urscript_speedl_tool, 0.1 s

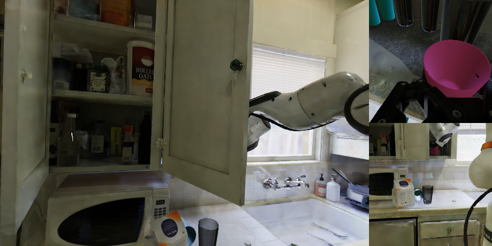R 136 147 934, -52 46 72, 80 -2 59, 69. Camera 746, 0 1 100, 100 -4 0

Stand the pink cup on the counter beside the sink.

speedl(in_tool([0.000, 0.000, 0.000, 0.00, 0.00, 0.00]), a=5)
rq_move(173)
